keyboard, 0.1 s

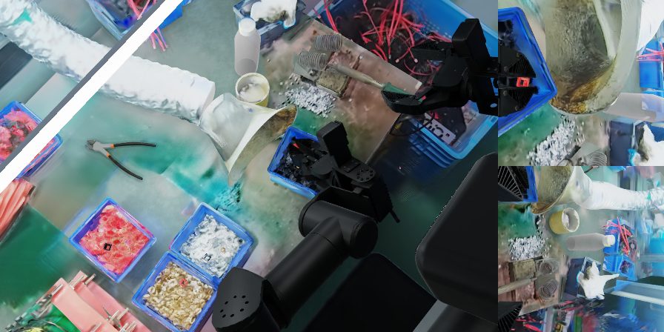R 269 880 520, -67 58 46, 57 0 82, 108. L 103 1058 436, -47 62 63, 80 1 59, 13. Camera 1117, 0 94 35, 100 0 0

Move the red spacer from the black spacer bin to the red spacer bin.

L> r1 s1 x13
